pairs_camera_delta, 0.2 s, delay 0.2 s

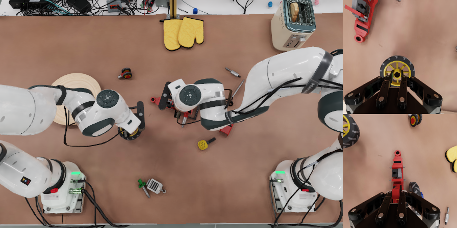R 37 -41 1037, -7 4 100, 29 -95 6, 17. L -200 64 1012, 2 33 94, 10 94 -33, 27. Camera 1045, -1 -36 -93

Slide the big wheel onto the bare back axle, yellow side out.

R: position x=+3 y=-50 z=-40 rotation rx=-11.9 ry=-6.1 rz=+2.5 grip=-17 | L: position x=+69 y=-30 z=-33 rotation rx=+12.2 ry=+12.2 rz=+39.3 grip=-27
